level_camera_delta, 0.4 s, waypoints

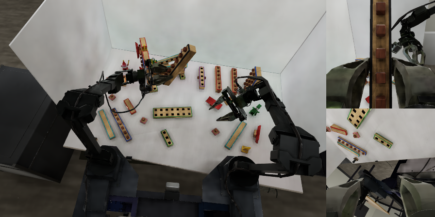R 232 739 401, -70 71 -10, 58 47 -67, 54. L 31 632 535, 99 -10 4, 5 3 -100, 31. Camera 996, 1 87 50, 100 -1 0

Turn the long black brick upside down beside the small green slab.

R466480503488503521501 L512524484500508477469
